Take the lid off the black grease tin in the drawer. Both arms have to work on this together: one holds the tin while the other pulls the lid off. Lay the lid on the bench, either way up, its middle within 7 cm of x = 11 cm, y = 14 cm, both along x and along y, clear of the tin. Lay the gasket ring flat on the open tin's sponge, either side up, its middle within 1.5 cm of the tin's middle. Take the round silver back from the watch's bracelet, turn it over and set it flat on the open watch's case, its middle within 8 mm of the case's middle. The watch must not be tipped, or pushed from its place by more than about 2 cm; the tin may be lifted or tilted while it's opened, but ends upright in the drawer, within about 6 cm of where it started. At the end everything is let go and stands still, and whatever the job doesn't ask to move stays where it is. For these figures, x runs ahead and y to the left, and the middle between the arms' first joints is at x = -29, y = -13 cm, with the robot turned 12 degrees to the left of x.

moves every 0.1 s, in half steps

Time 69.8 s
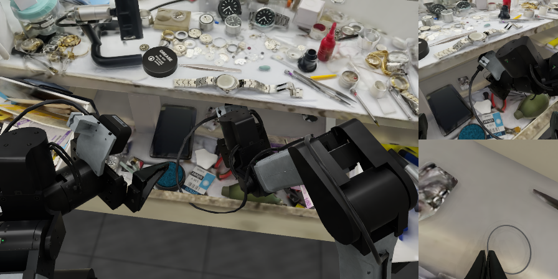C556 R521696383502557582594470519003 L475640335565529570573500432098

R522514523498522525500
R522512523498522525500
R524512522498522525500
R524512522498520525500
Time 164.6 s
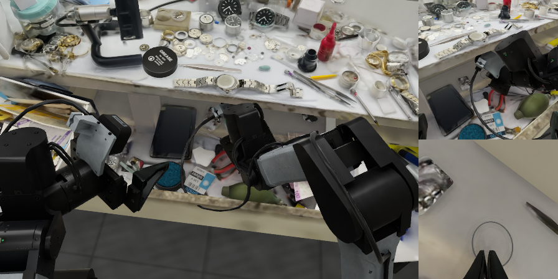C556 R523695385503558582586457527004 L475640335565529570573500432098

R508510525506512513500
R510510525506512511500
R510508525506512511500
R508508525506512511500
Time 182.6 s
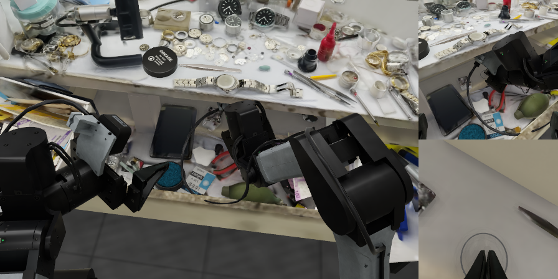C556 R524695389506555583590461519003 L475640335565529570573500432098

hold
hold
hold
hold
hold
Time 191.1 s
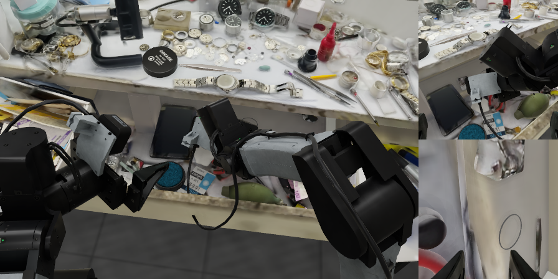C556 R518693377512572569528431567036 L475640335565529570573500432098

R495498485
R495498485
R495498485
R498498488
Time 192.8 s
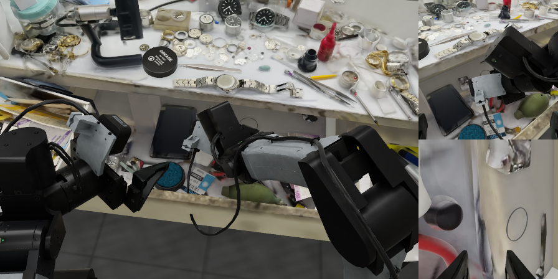C556 R518693373510574567529433569030 L475640335565529570573500432098

R506488509503506504500
R506484511505506505500
R508482513505508505500
R510482512507508505500
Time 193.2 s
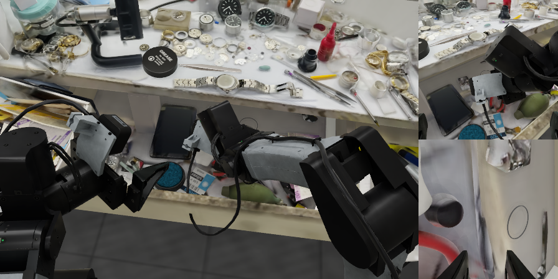C556 R518692373510574566531434569030 L475640335565529570573500432098

R511480514507508507500
R511478516509510507500
R511478518509510507500
R514476520511510506500
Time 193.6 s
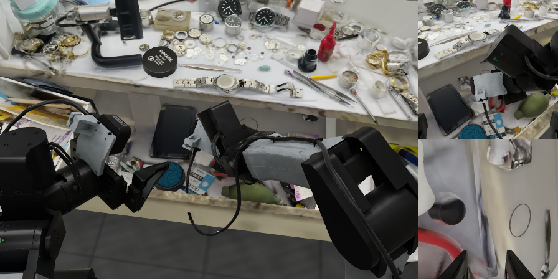C556 R518692372510575565533435569030 L475640335565529570573500432098

R516474522512510508500
R514474522511510506500
R512474522511508506500
R506474523513508504500
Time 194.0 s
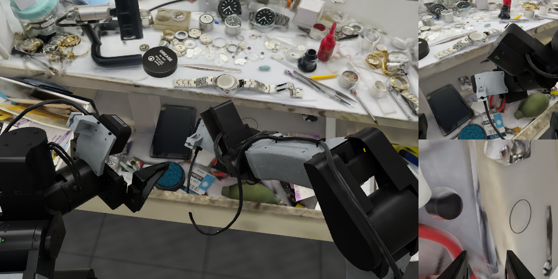C556 R519692372510575565535436569030 L475640335565529570573500432098

R506474523513506504500
R506474523512506502500
R506474523512506502500
R506474523512506502500
R506476523512506502500
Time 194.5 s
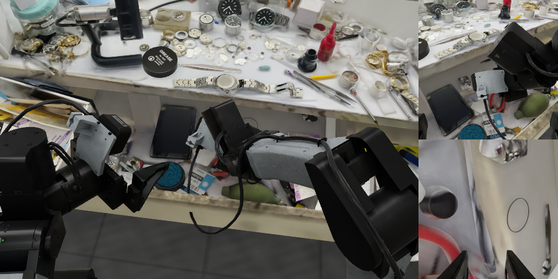C556 R520692373510575566537436567030 L475640335565529570573500432098

R501478520511504502500
R498484514509502503500
R498488511
R497492507
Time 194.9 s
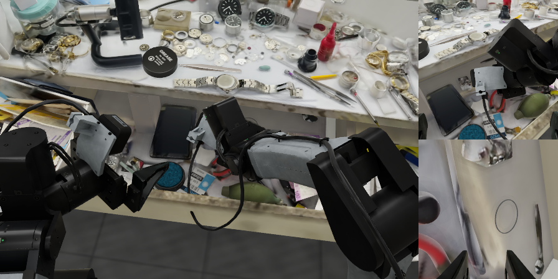C556 R520690374511572568538434564030 L475640335565529570573500432098

R499496504
R498498502
hold
hold
hold
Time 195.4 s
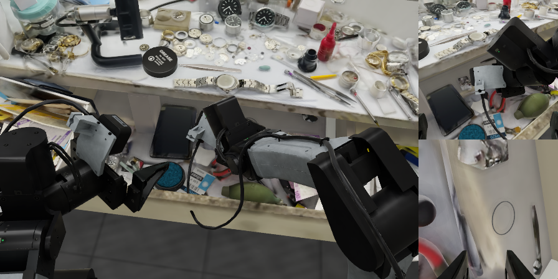C556 R520689375511572569539433564030 L475640335565529570573500432098

hold
hold
R500502502500504502482
R499504506503506506482
R500506510504512510490
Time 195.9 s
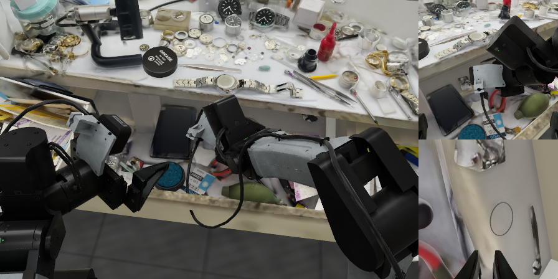C556 R520689375510571570540433562013 L475640335565529570573500432098

R502512512506514511500
R502514514506516513500
R505522515506518513500
R504528513506518513500
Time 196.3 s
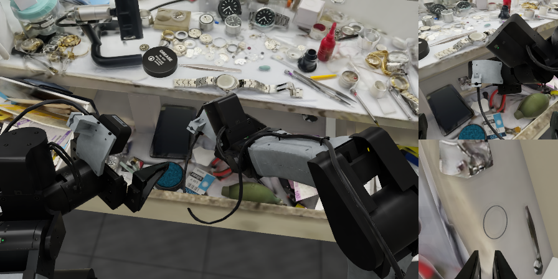C556 R519688377510569571547434558013 L475640335565529570573500432098

R505528517507520515500
R505526519509522517495
R508522521511522516495
R508518523511522516500
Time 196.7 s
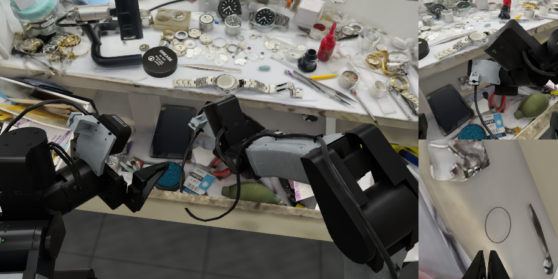C556 R520690378511568572556436552006 L475640335565529570573500432098

R507516519511520516500
R505516517511520514500
R505516517511518514500
R505516517511518514500
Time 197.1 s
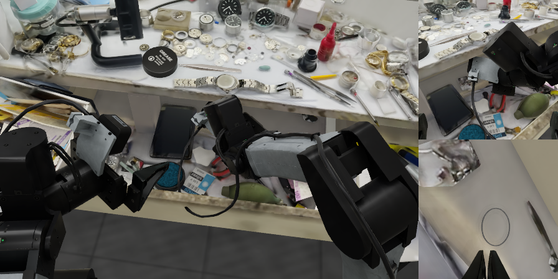C556 R520691380512567573563438546006 L475640335565529570573500432098

R505516517511518514500
R505516517511518514500
R505516517511520514500
R507516517511520514500
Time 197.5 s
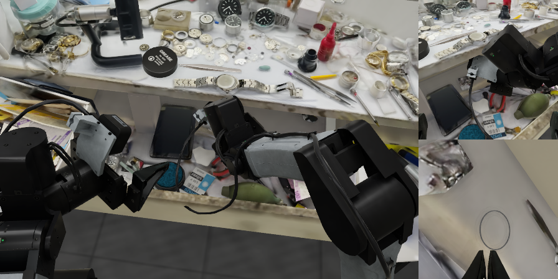C556 R521692381513565574569440540006 L475640335565529570573500432098

R507516517511518514500
R507514517511518514500
R507514517511518514500
R507514517511518514500
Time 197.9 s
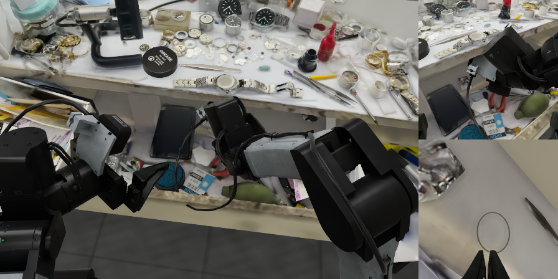C556 R521692382514564576576444533006 L475640335565529570573500432098

R505514517510516512500
R505512517510516512500
R505512515510516512500
R505512515508516513500
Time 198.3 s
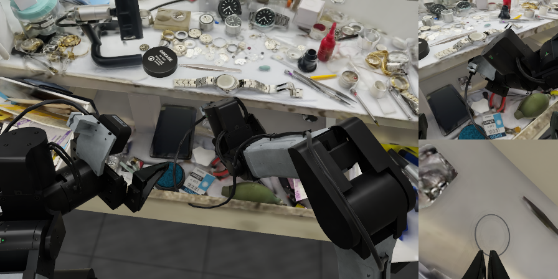C556 R522693383515563577580447527006 L475640335565529570573500432098

R507512517508516513500
R507512517510516511500
R507512517510516511500
R505512517510516511500
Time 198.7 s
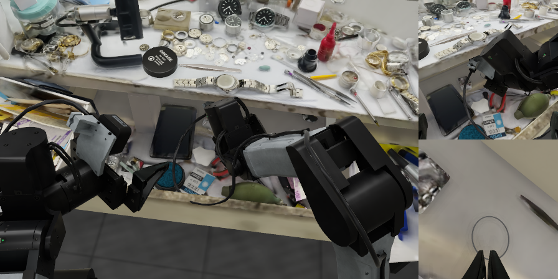C556 R522693384517562577584450521006 L475640335565529570573500432098

R505512517510516512500
R507512517510514511500
R507510515510514511500
R507510515510514509500
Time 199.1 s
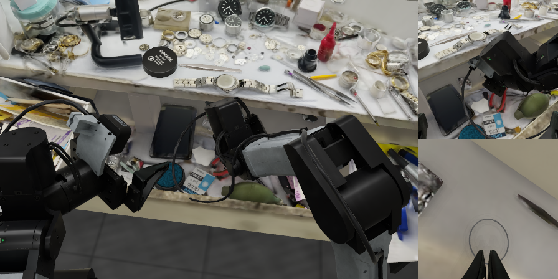C556 R523694385518560578587453516006 L475640335565529570573500432098

R505510515510512509500
R505508517510512509500
R503508518510512511500
R505508517510512511500
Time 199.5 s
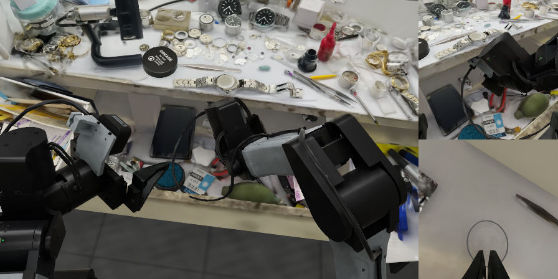C556 R523694386519560578589455513006 L475640335565529570573500432098

R505506517510512511500
R505506517512512508500
R505506517512512508500
R505506519513510508500
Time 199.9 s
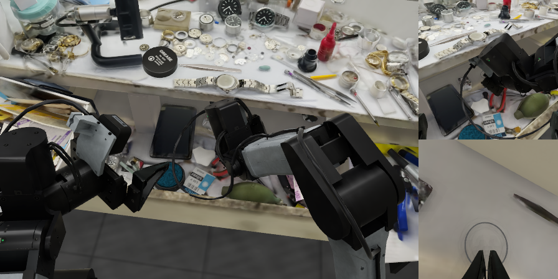C556 R524695386520559579590457509006 L475640335565529570573500432098

R503504520513510508500
R506504521513510508500
R505504519512510508500
R505504519513508508500
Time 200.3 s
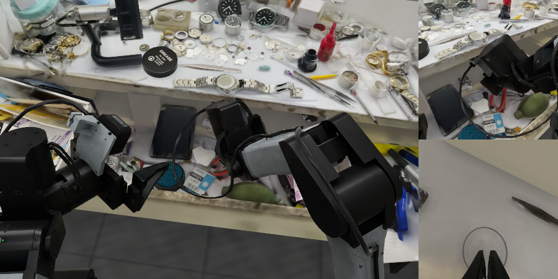C556 R524695388520557580591459506006 L475640335565529570573500432098

R505504519513506508500
R505504519513506508500
R505504517514506510500
R505504515514504510500
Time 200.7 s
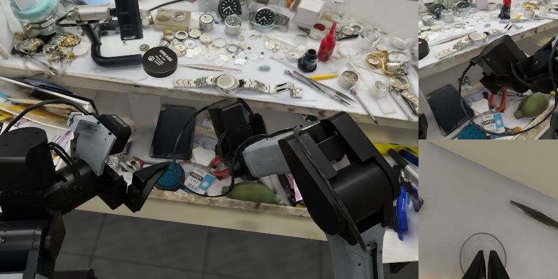C556 R524695389520555581592460505006 L475640335565529570573500432098

R502504514514504510500
R502506514514502510500
R502506514514502512500
R502506512514500512500
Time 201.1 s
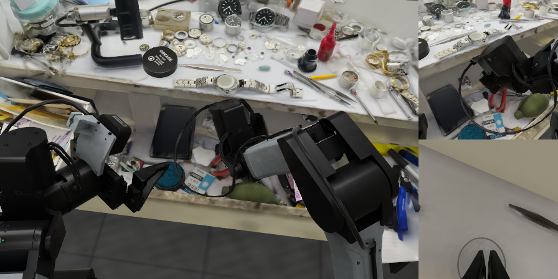C556 R525695390520553582592461503006 L475640335565529570573500432098

R502506512512500512500
R500506512512500512500
R498506512512500512500
R498506511512500512500
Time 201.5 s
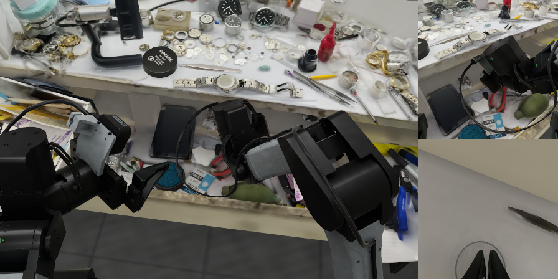C556 R525695391518552584593463503006 L475640335565529570573500432098

R499506508510500511500
R499506506510500509500
R499504506508500509500
R499504506507500507500
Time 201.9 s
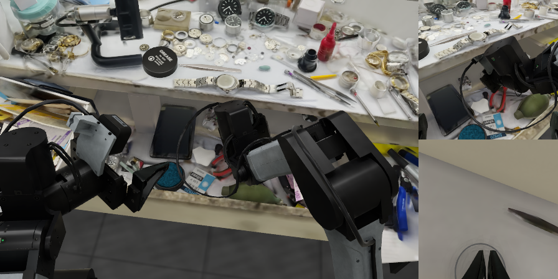C556 R525695391517551585594465502006 L475640335565529570573500432098

R499504504507500507500
R498504502505500505500
R498504500
R498504498
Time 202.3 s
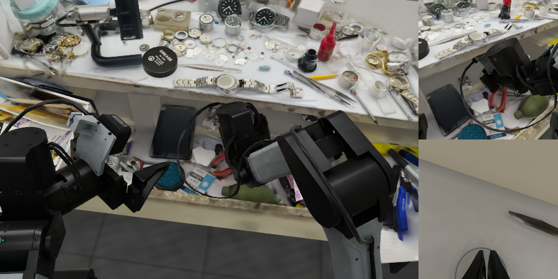C556 R525695392516548586595468501006 L475640335565529570573500432098

R498504498
R500504498
R500504498
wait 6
R500504498500500502500
R500504500501500504500
R500504500501500506500
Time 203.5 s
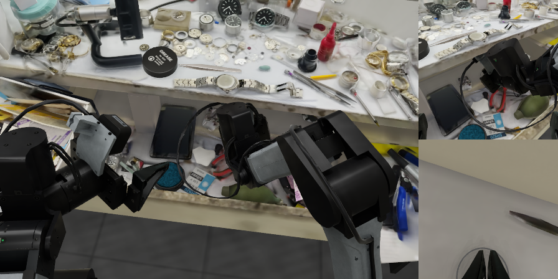C556 R525695392515548586595469501006 L475640335565529570573500432098

R500504500501500506500
R502504500501500506500
R502506500501500508500
R502504500503500508500
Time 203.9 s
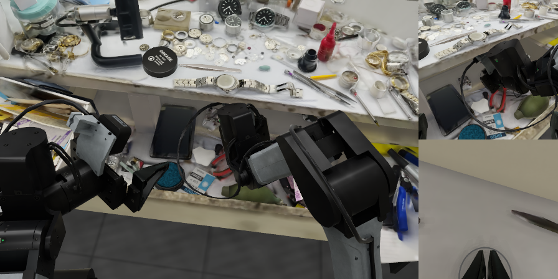C556 R525696392513548587596473500006 L475640335565529570573500432098

R502504502503500508500
R502504502503500506500
R502504502501500506511
R502504500501500506510
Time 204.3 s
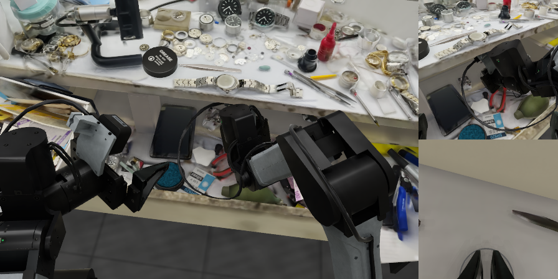C556 R525696392512547587597476500013 L475640335565529570573500432098

R504504499501500506506
R502504500501500508500
R502504500501502508500
R500504498501502506500
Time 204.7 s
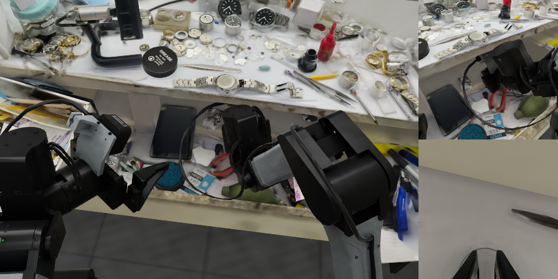C556 R525696392511547588598479499015 L475640335565529570573500432098

R500504498501502506500
R500504498499502508500
R500504498500502510500
R500504498500502510500
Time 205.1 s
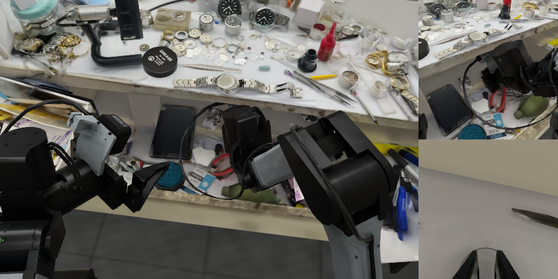C556 R525696392510547588598481499015 L475640335565529570573500432098

R500504498500502510500
R502504498500502512500
R502504498500502512519
R502504498500504514519
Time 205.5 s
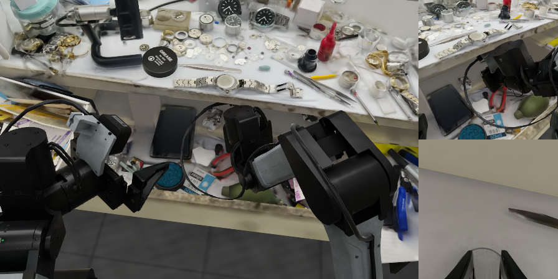C556 R526696392512546588598480498025 L475640335565529570573500432098

R498506498501504518511
R491508497500504524505
R489508498501506528505
R489508498501506530505
R489508498501506532500
R489510498502508534500
R489510498502508536500
R489510498502508536500
R489510498502510538500
R489510498503510540500
R491510495501512542521
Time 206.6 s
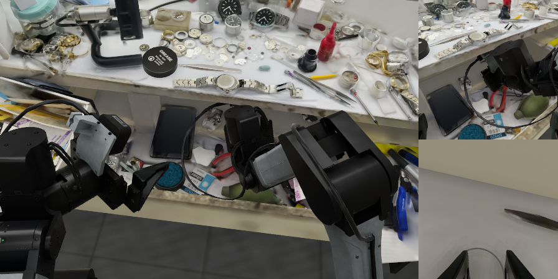C556 R527696392513546588598478498030 L475640335565529570573500432098

R491510493501512542521
R487512494502510546516
R483514495500508549513
R481514495500508549512
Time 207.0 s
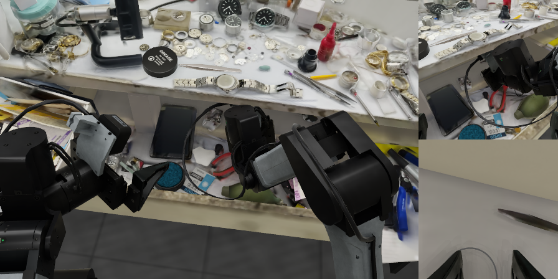C556 R528696392515546588597475496040 L475640335565529570573500432098

R481514495500508551511
R479514495500508551510
R479514495500508551510
R479514495500508551510
R479514495500508551510
R479514495500508551510
R479514493500508551510
R479514495500508551510
R479514495500508551510
R479514495500508551510
R479514495500508551510
R479514493500508551510
R479514495500508551509
R479514495500508551509
R481514495502506546492
R481512495501506540492
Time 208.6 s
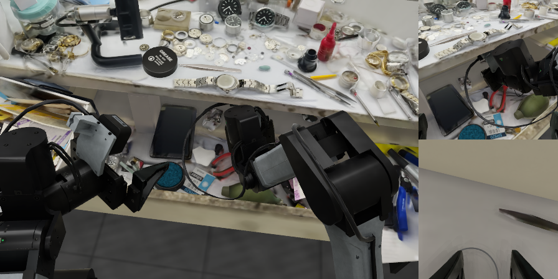C556 R528696392514546588597476497035 L475640335565529570573500432098

R485510496501506532500
R493506495500506522500
R495504497501504516500
R498504498499504508500
R500502498500502502500
R502500500499500496500
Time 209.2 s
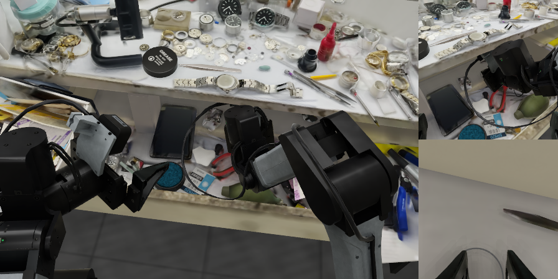C556 R527696392513546588597478497031 L475640335565529570573500432098

R500500500499500494489
R498500500501498492489
R498498500500498490482
R500498502500500486488
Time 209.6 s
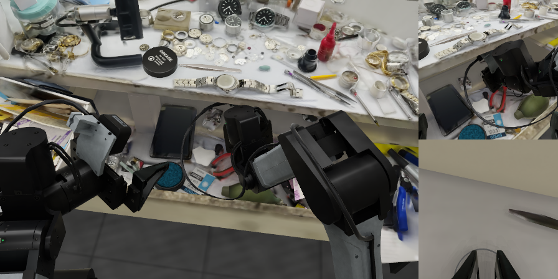C556 R526696392511546588598480498012 L475640335565529570573500432098

R498498502500498486494
R497498505500498490500
R495500507501498492500
R493500507501498494500
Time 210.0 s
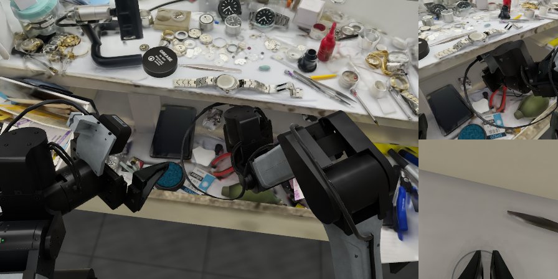C556 R526696393511545589598479498009 L475640335565529570573500432098

R491500508501496496500
R491500508
R491502506499496496500
R491502506499496494500
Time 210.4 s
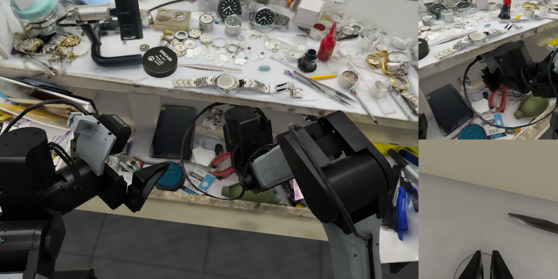C556 R526696393511544589598480498009 L475640335565529570573500432098

R491502506499496494500
R490502504497496494500
R492502503497496494500
R496502501497496494500
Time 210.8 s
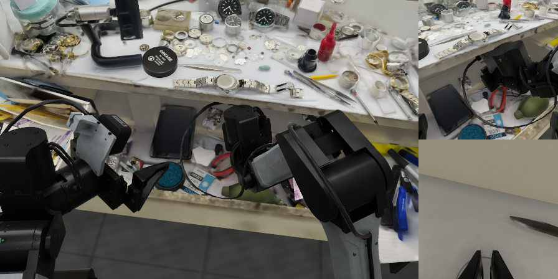C556 R525696394511543589598479499009 L475640335565529570573500432098

hold
hold
R500504498
R500504498
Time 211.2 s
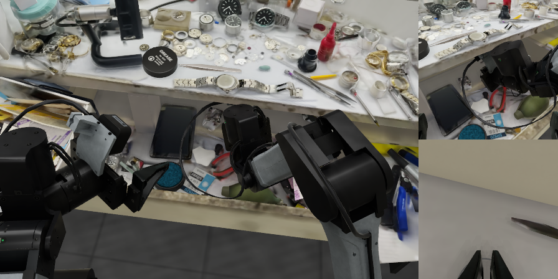C556 R525696394510544589597477500009 L475640335565529570573500432098

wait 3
R502502500500502502500
hold
R500502500501502504500
R500504500
R500504500501502506500
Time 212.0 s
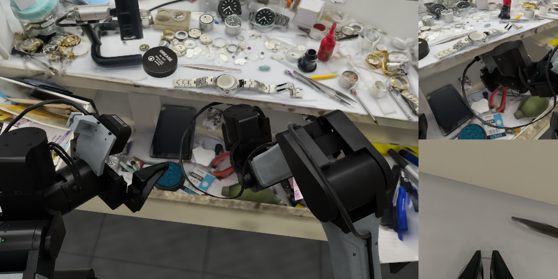C556 R525696394510544589597478500009 L475640335565529570573500432098

R502504500501502508500
R500504500501502508500
R500504498501502506500
R498504498501500506500
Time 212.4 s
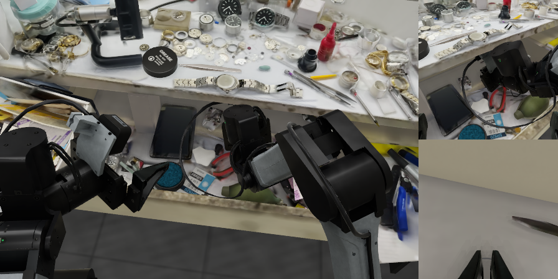C556 R525696394510544589598480498009 L475640335565529570573500432098

R500504498
R500504498501500506500
R499504496
R501504496501502504500
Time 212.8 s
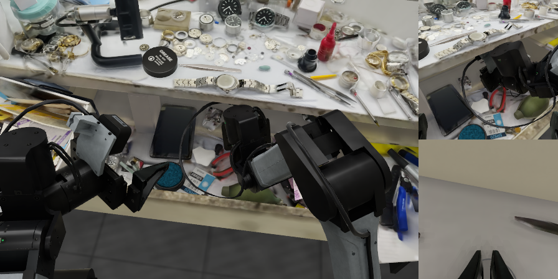C556 R524696394509543590599483498009 L475640335565529570573500432098

R501504496
R504504497501502504500
R504504497
R504504497501502504500
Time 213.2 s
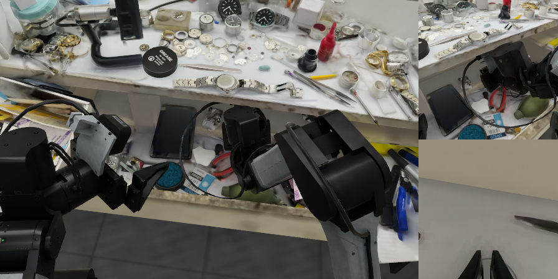C556 R525696394509543590599485497009 L475640335565529570573500432098

R502504498
R502504498499502504500
R502504498
R502504498499502506500
